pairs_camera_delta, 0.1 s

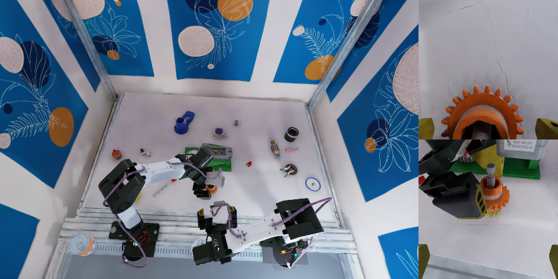R 24 282 866, -15 -46 87, 99 -10 12, 93. L 5 211 975, 46 54 70, -15 83 -54, 77. Camera 991, 3 -55 -84

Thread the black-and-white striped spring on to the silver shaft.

R: position x=+0 y=+0 z=+0 | L: position x=+1 y=-2 z=-1 rotation rx=+0.4 ry=+0.5 rz=-0.2 grip=+1
